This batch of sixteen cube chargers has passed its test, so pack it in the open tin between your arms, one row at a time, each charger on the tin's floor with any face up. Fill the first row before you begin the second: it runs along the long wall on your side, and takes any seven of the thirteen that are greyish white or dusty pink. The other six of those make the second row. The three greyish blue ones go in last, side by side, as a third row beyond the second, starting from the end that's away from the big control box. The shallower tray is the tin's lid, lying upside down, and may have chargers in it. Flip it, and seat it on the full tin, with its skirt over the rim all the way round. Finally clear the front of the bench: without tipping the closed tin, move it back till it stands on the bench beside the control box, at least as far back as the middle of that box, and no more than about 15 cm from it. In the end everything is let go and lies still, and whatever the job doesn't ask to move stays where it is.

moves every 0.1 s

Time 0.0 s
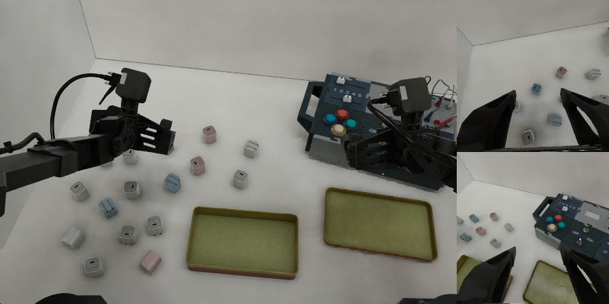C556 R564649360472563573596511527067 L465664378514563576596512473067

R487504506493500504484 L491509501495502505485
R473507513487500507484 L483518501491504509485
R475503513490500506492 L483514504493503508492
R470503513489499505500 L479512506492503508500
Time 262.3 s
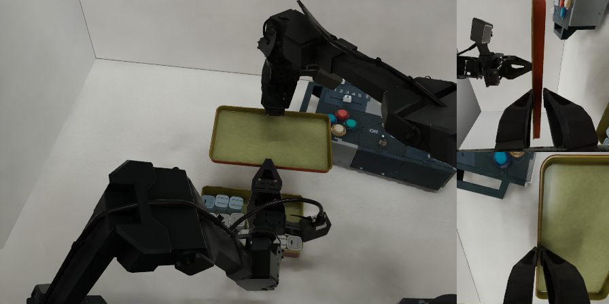C556 R527664386498600503489503401002 L522664355511499599498600501012

L500500500500500500489
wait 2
R500500500500500500522
R500500501500500500522
R500500500500500500516
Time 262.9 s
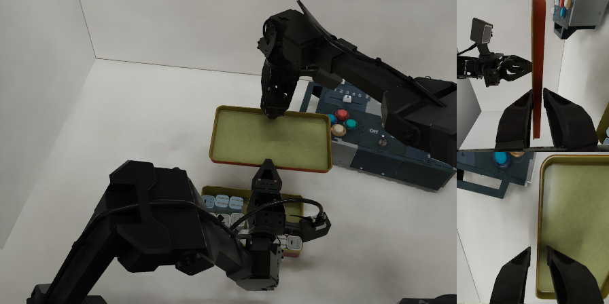C556 R527664386498600503489503401021 L522664355511499599498600501012

hold
hold
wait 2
R500490500
R500480500
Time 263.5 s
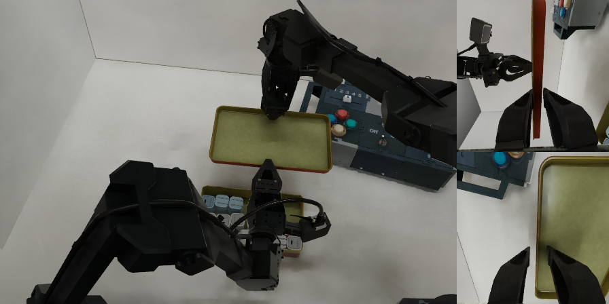C556 R528663386498600502489502401023 L522665355511499599498600501012

R507469498501494500500
R514463495501487500500
R513471496501490501500
R523486492500492500500 L500499500502500516490
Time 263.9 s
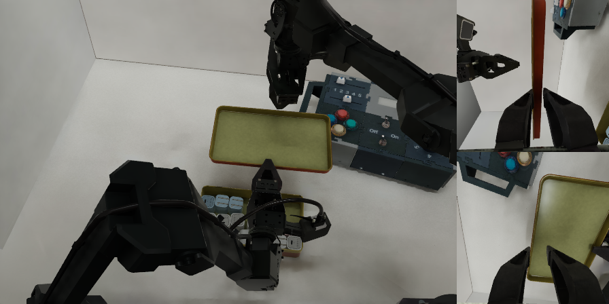C556 R530653383498600503502503400023 L522664355511499599494600501012

R533498487500491500500 L500499500504500531490
R538501485500490500500 L500499500504500537490
R539502484500490500500 L500499500505500538490
R540503482499490500500 L500499500505500540490
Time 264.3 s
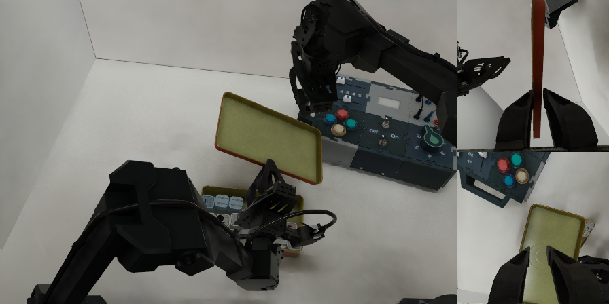C556 R542652377497600503516503401023 L523664355512499599449586506012

R538503483499490500500 L500500500504500539490
R539503483500490500500 L500500500504500539490
R539504482499489500500 L500500500505500540490
R538504483499490500500 L500500500505500538490
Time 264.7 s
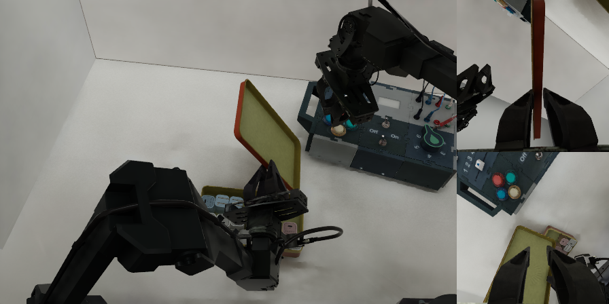C556 R555652371497600502531503405023 L523663355512500599414549511012

R536505484499488500500 L500500500505500546490
R534505484499486500500 L499501500506500554490
R527505487499485500500 L499501500506500558490
R522506490499484499500 L499501500506500559490
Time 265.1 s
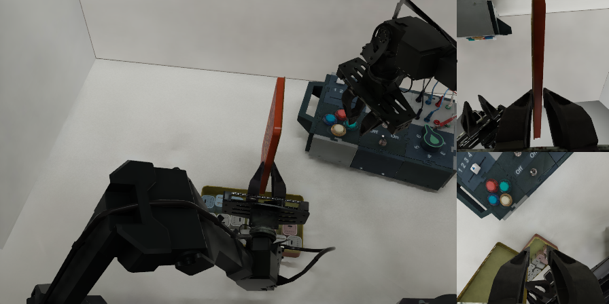C556 R565651366497600502549504413023 L524663355513500599402482512012

R513506495499484499500 L499501500507500560490
R507506498499484500500 L499501500507500560490
R504506500498484500500 L499501500507500560490
R503506501498484500500 L498501500507500561490
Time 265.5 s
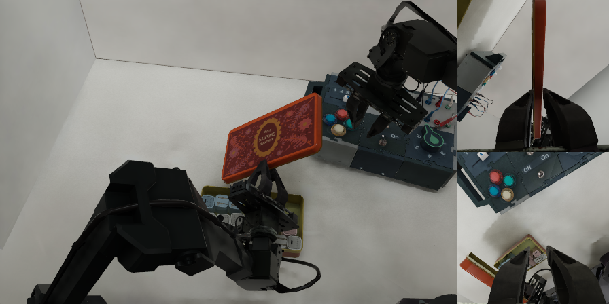C556 R566652364497600502567504426023 L525663355512501599443418508012

R503506501498484500500 L498501500507500561490
R503506502499484499500 L498501500507499561490
R490509495499486499500 L494507489502500539490
R477512488499489500500 L491512479497500517490
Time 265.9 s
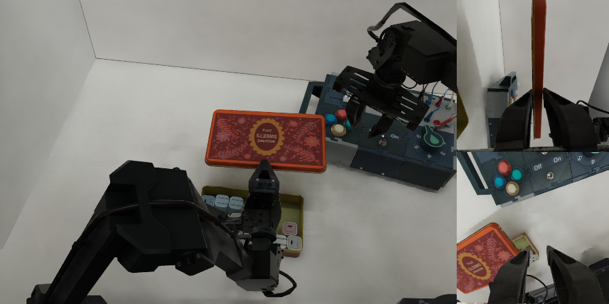C556 R565652363497600501580503440023 L524665354510503599498400503012

R465514482498488500500 L491516470494501506490
R472511486498491500500 L494512474495501504490
R473511486499492500500 L493512474495501503490
R472513485499492500500 L489514473494500503490
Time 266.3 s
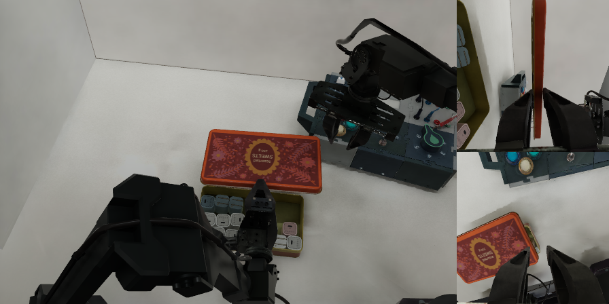C556 R555655358496600500587503450023 L522670345510510599500400510012

R465515481499490499500 L488516469494501503490
R473512486499492499500 L491512475495501503490
R474513486498492499500 L491512476495501503490
R472516484498492499500 L488514473494500503490
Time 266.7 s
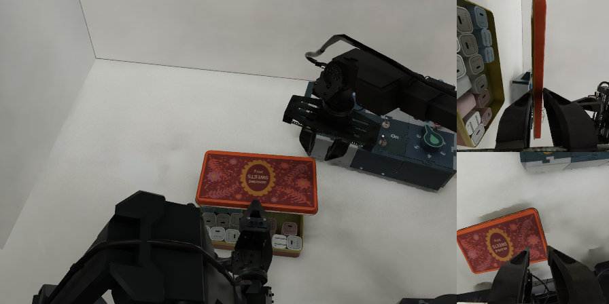C556 R544656353496600501592504460023 L520674337510516598501401516012

R466518481498490499500 L487517469494501504490
R473516484498492499500 L490512475496501504490
R474516485498493498500 L489513476495501504490
R472518484497492498500 L486516474494500504490
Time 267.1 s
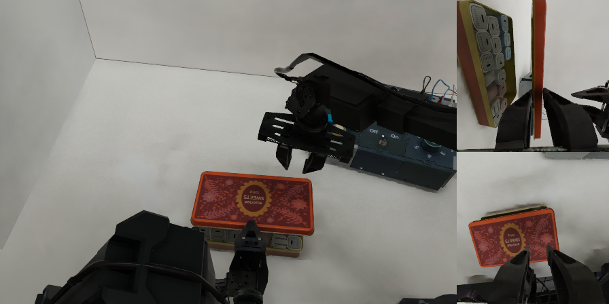C556 R534659347496600500596504471023 L517678328510523597500403523012

R467518482498490498500 L486518471494501504490
R472515487498492499500 L488515476496501505490
R475512491499494500500 L490510487498501505490
R478511493499495500500 L490506496499500505490
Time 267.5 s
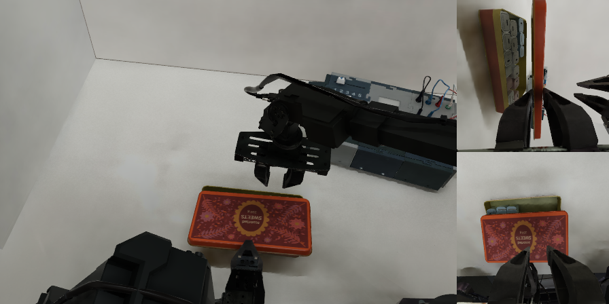C556 R525662341497600499598503481023 L516681321511528595500404528012

R479510493499495499500 L491505499500500505490
R481510494499496499500 L492504499501500505490
R485509496 L492504499501501505490
R488509497499498499500 L493504499501501505490
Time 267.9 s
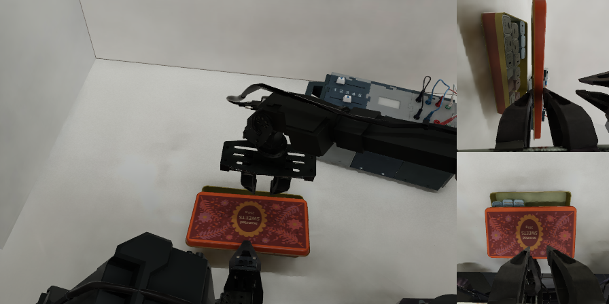C556 R520663338497600499599503486023 L515682321510528595501404528012

R488508498 L494503499501501504490
R489508499499498500500 L497501499
R489508499
R490508498499498499500
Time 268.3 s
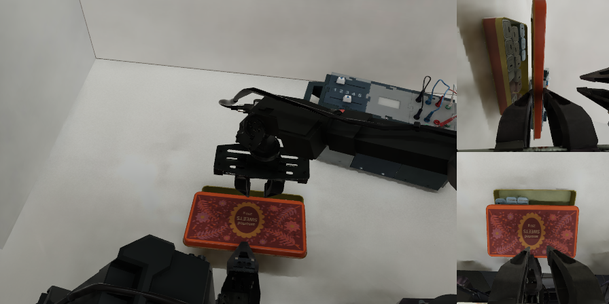C556 R517664337497600499599503489023 L514682321510528595504404528012

R492508498
R494507499
R496507501
R497506502
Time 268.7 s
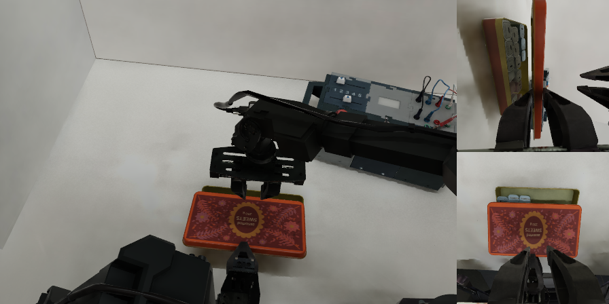C556 R516664337497600498599503490023 L514682321510528595504404528012

R497506502
R497506501
R498505501
R499502501
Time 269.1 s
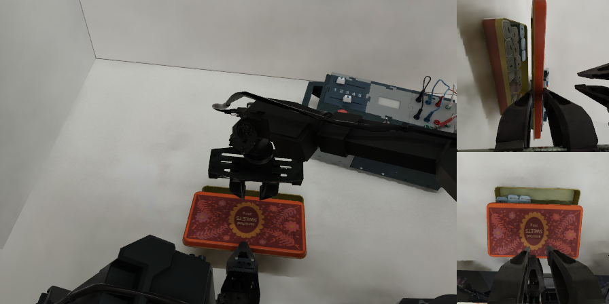C556 R515665337498600498599502490023 L514682321510528595504404528012

hold
hold
hold
R501508509500500500536 L509503511501499501490
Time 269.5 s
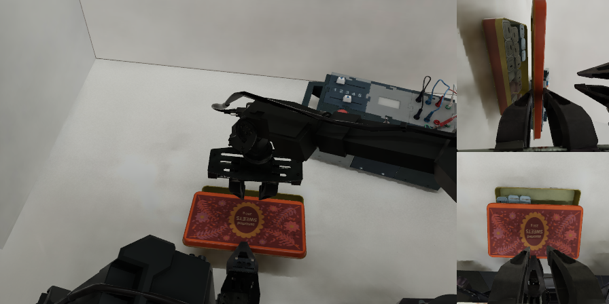C556 R515666337498600498599502490030 L515683321510528595505404528012

R503515517500500500536 L518505522503498503490
R505522526501500501523 L516505529503498503490
R507526533501501501505 L510504531501498502490
R507522529 L506503524
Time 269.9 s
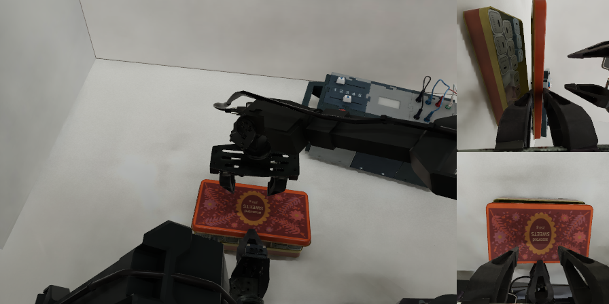C556 R516673345497600498599502490059 L518685329508526596510404525012

R506521529 L505506515
R506523531 L504510507
R506521528 L504510504
R507522529 L504509504
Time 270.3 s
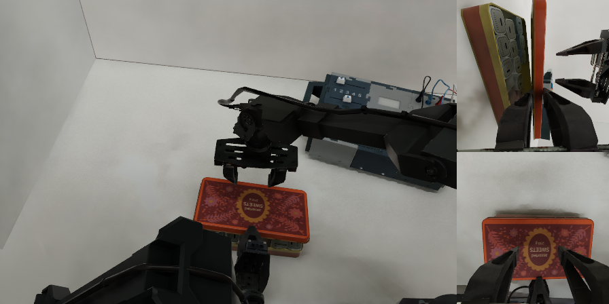C556 R517682354497600498599502490059 L518688331508526596512404525012

R507523531 L503508504
R506520528 L503506503
R506518527 L502504503
R506517526 L501502503
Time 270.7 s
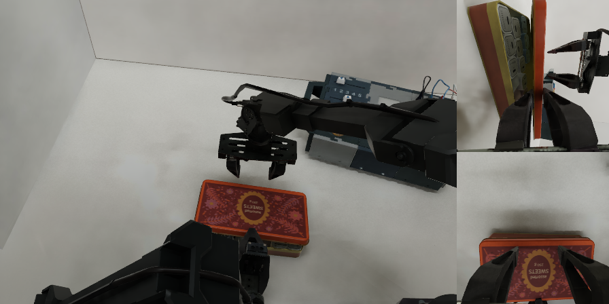C556 R518690363497600498599502490059 L518690331508526596511404525012

R504522517 L497500501
R503525509 L492499500
R502525503 L494500497
R501522500 L496500495
